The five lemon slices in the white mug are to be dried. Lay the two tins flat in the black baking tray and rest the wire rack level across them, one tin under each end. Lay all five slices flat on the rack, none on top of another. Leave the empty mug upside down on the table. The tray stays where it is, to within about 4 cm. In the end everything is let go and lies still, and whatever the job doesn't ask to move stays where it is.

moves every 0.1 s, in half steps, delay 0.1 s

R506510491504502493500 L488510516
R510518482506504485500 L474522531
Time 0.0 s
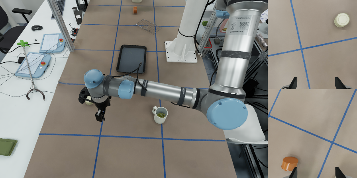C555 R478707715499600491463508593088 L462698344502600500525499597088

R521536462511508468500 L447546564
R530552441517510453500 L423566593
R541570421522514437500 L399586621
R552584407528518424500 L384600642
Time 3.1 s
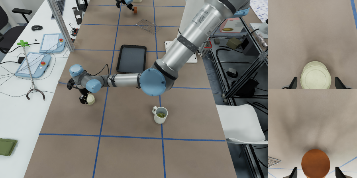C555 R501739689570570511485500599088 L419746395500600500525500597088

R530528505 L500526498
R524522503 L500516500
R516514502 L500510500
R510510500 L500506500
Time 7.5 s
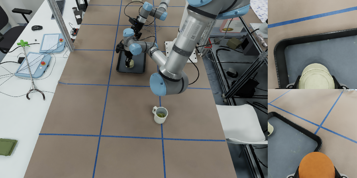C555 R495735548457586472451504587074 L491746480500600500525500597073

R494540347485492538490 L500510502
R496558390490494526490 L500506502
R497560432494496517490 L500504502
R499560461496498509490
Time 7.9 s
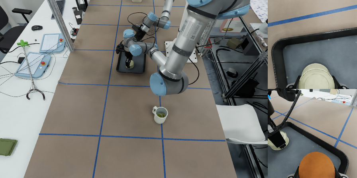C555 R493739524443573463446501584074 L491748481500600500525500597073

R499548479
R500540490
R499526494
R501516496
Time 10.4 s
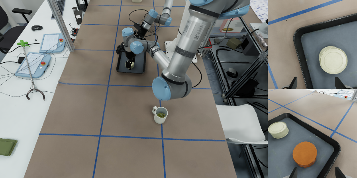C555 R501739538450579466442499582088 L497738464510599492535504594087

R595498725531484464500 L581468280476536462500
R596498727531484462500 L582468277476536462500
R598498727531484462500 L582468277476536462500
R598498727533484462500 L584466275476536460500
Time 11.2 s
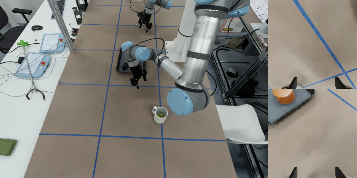C555 R524740591481597485431498572088 L517731411534588466563505577087

R584498698528486467500 L570472309479532466500
R570498662523490472500 L556476343483526474500
R556498632519492480500 L545480373486520478500
R539498589511494486500 L530486414491514486500
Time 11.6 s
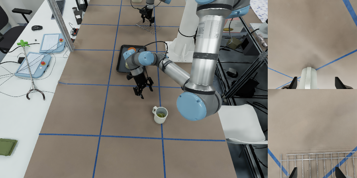C555 R534740615495600496427499568088 L525727388540579454574502568087

R524498555508496492500 L518492447494508490500
R513498532503498495500 L509496471497504495500
R507498516 L504498484
R502498509 L502498492
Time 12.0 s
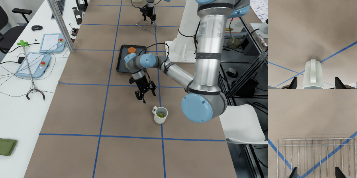C555 R537740623499600499425500567088 L528726380542576450577500564087

R501498504 L501498496
hold
hold
hold
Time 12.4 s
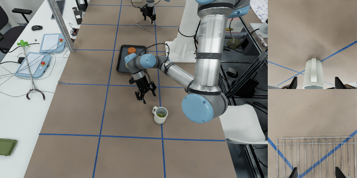C555 R538740624500600500425500567088 L528726379542575449577500564087

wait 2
R500518502 L504516491498500498460
R499536504 L508532481497498497460
R499556506500498500500 L520554468491498494460
R501568504 L531572454488496489490
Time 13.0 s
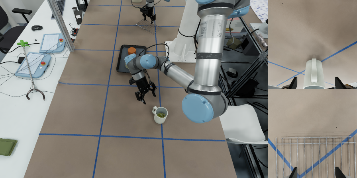C555 R537741624500600500425500567088 L529727378542575449577500564081

R500566502 L535574453485496486463
R500560500 L537570453485498486477
R500548500 L534558460485498486490
R500538498 L527548469488500489490
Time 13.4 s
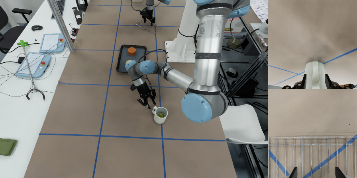C555 R537748625500600500425500566088 L532735373547570446576500565044

R500526498 L522536476490500491500
R500518498 L517528481491500494500
R500510498 L511520488495500495500
R500506498 L508512494
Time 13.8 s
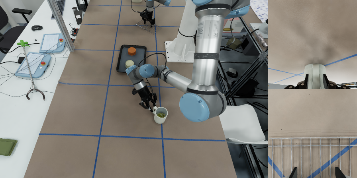C555 R537752625500600500425500566088 L535740369549565443576500565038

R500504498 L505508497
R500504498 L502504498
L502504500
hold
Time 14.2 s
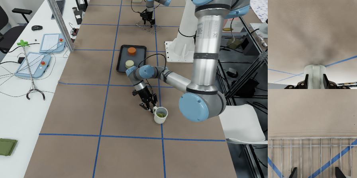C555 R537752625500600500425500566088 L536741369550564442576500565038

hold
hold
hold
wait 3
R500498500500500500468 L500498500500500500462
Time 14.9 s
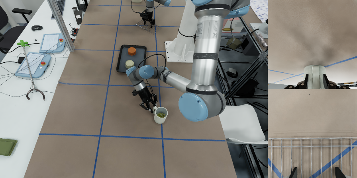C555 R537753624500600500425500566088 L536741369550564442576500565038

R500498500500500500468 L500498500500500500462
R500498500500500500467 L500498500500500500462
hold
R500486500500500500478 L500498500500500500475
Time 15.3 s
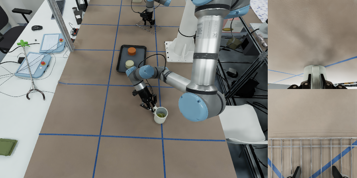C555 R538753624500600500425500566078 L536741369550564442576500565026

R502476500500500500486 L500498500500500500483
R496458483500504500486 L500488500500500500483
R487442466500508500485 L500480500500500500483
R469446419500518500490 L493462511
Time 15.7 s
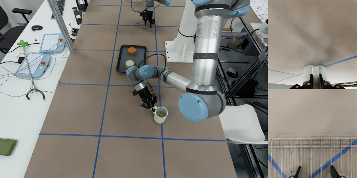C555 R537750624500600500425500566070 L536741369550564442576499565017

R453452374500528500490 L489448522500496502490
R439462334500536500490 L472450561500490502490
R429468307500542500490 L457458599500486502490
R423470290500546500490 L440468638500480500490
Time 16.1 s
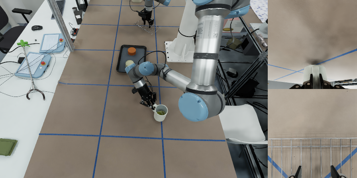C555 R533744611500600500432500573070 L535736372551564443575500566017

R420474283500548500490 L429476666500476500490
R419474279500550500490 L422480681500474500490
R418474276500550500490 L418482690500472500490
R418474276500550500490 L422484679500474500490
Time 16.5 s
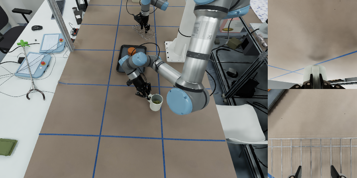C555 R524741585500600500448500585070 L527732390556564448569500573017

R418474274500550500490 L427484666500476500490
R416474274500550500490 L441488634498480500490
R416474274500550500490 L453490608498484500490
R416474274502550500490 L469492573498488500490
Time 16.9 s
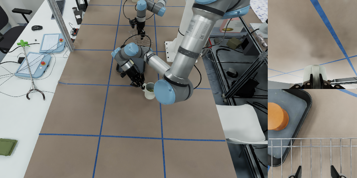C555 R514739558500600500466500594070 L518731410561564453561500579017

R416474274502550500490 L480496545500492500490
R418474274500550500490 L488498524
R418472276500550500490 L493500511
R422478292500546500490 L497500505
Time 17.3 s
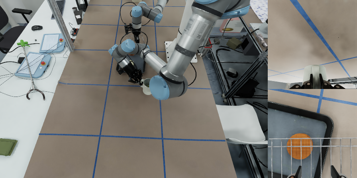C555 R504736531500600500486500599070 L515730417563564456558500581017

R429482307500544500490
R444506350500534500490
R458528388500526500490
R473540428500516500490
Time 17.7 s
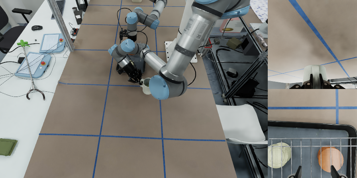C555 R496735510500600500503500600070 L515730418563564456558500582017

R485548458500510500490
R493544476
R497538487
R500526492
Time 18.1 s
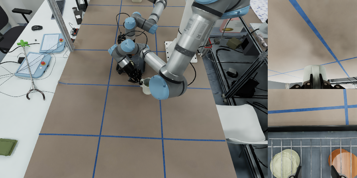C555 R493740502500600500510500600070 L515730418563564456557500582017

R499516496
R501508496
R501504496
hold
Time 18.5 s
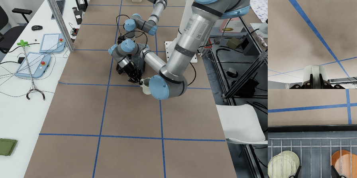C555 R493742502500600500510500599070 L515730418563564456557500582017

hold
hold
hold
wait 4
R500500502500500500514
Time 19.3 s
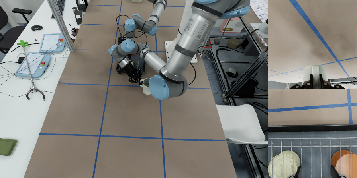C555 R493743501500600500510500599070 L515730418563564456557500582017

R500500502500500500512
R500480502500500500512 L494492519501500504490
R500462502500500500512 L486486536505498507490
R502438525500500500510 L471470575511496517490
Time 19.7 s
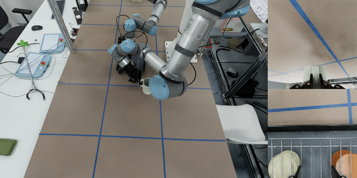C555 R493742501500600500510500599077 L515730418563564456557500582017

R503420550 L456458611515496524490
R508424600 L440444646522494532490
R513434642 L430436673524492538490
R517446676 L416436688529492545490
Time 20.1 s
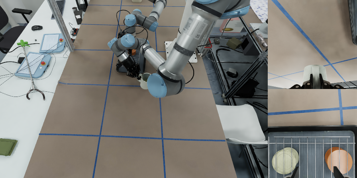C555 R494734506500600500510500599081 L510726430557572461556500583017

R520454699 L408440698534490551490
R521456712 L399448703536490557490
R523458716 L390454703539490564490
R522458718 L384458703540490567490
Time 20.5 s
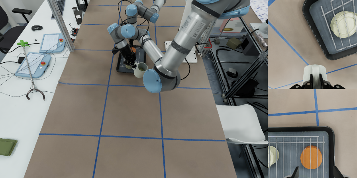C555 R496728528500600500510500599081 L500719453542587473553501585017

R523460716 L382462705541492571490
R522462700 L381464707543492571490
R520466683 L381464707543492571490
R517472650 L386466704543492573490
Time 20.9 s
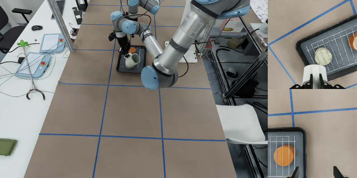C555 R499723553500600500510500599081 L485715476515598489550502586017

R514478620 L391468699545492574490
R510484582 L418478670545492574490
R505490550 L443488641545494574490
R504494530 L475500601540496569490
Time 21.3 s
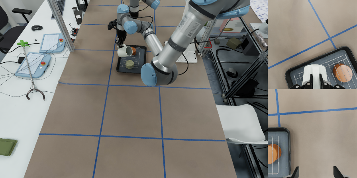C555 R500721568500600500510500599081 L472712499484599507548502588017

R500496516 L497508567535496561490
R500498510 L513510544531498554490
R499498506 L522510528528498549490
R499500504 L527508514527500545490
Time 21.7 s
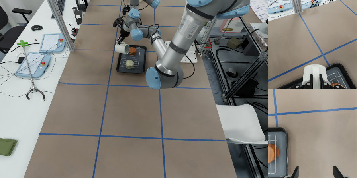C555 R501720571500600500510500599081 L470712509459589521546501589017

L531504507525500545490
L533500499523500542490
L534496493523500542490
L536492488523500542490
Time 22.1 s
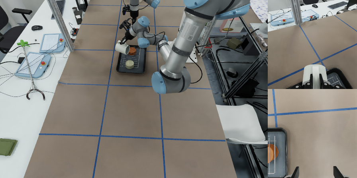C555 R501720571500600500510500599081 L473713511443577529546501589017

L538488484523498542490
L539488482523500542490
L539488480521498542490
L540490478521500542490
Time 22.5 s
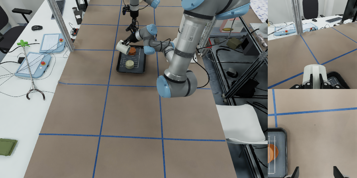C555 R501720571500600500510500599081 L478712509431562536546500589017

L540492476521500542490
L540492478522500540490
L538490478522500540490
L535490479522498540490
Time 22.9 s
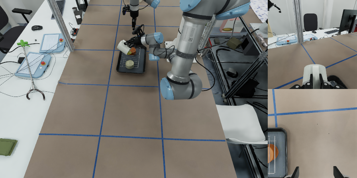C555 R501720571500600500510500599081 L482710507421546541546500589017

L533488481521498542490
L529488482520498539490
L524488485518498537490
L517492489515500526490
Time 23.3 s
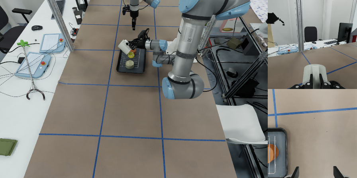C555 R501720571500600500510500599081 L486709505415528544546500589017

L512496492509500516490
L507498495506500510490
L505500497
hold
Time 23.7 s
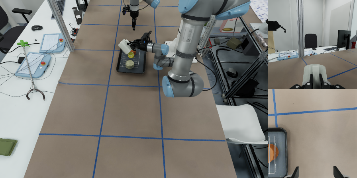C555 R501720571500600500510500599081 L488708504413518545546500589017

hold
hold
hold
hold
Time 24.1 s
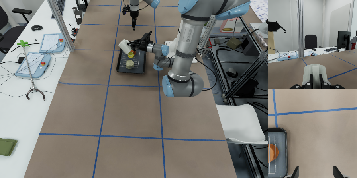C555 R501720571500600500510500599081 L488708504412517545546500589017

hold
hold
R500502482500500500487 L486484499497500493490
R499504461500500500487 L474468498494500488490
R498508418500500500487 L463458471492494480490
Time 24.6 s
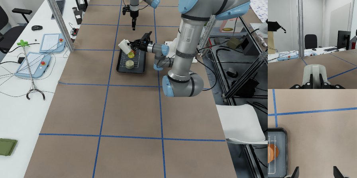C555 R501720571500600500510500599081 L488708504413517545546500589017

R498512381 L457454445490490473490
R498516339500500500495 L467474394490482465490
R497518313 L478494352488474460490
R496520292 L491514313490468455490
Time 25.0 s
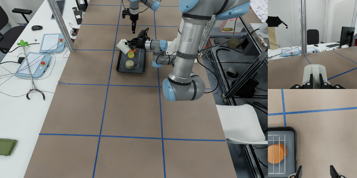C555 R500721558500600500510500599068 L483703498414529541543499590017

R496522282 L499526288488462452490
R497522278 L502532273489460450490
R498520276 L504536265489458450490
R498518294 L507538262489458448490
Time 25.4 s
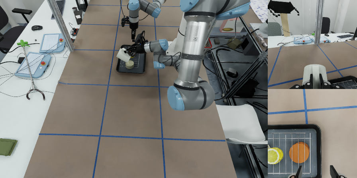C555 R500724533500600500510500599068 L483706475416547528529496596017

R498516311 L508538260489458448490
R498514346 L509538260489456448490
R500510375 L509538260489456448490
R499506416 L509546282489462457490
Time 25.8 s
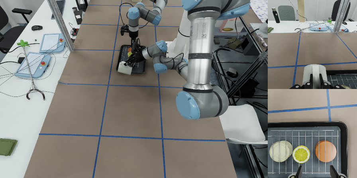C555 R499727510500600500510500599068 L483712446425565511512496599017

R500504447 L508556303492468463490
R500502471 L505562343494478474490
R501500486 L503566378497486485490
R500500492 L501562414498492491490
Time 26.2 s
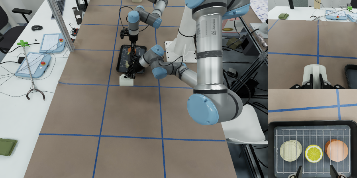C555 R499727502500600500510500599068 L484718423436577499498499600017

R501500496 L499556442
L500546463
L499536477
L499524487
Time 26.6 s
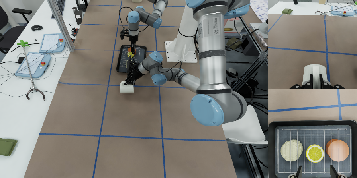C555 R499727501500600500510500599068 L484725415438578497495500600017

L499516494
L500508498
hold
hold
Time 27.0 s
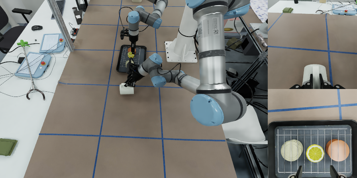C555 R499727501500600500510500599068 L484727413438579497495500600017

hold
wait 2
R485508501 L500500500500500500514
R473518502 L500500500500500500510
R464528504 L500500500500500490510
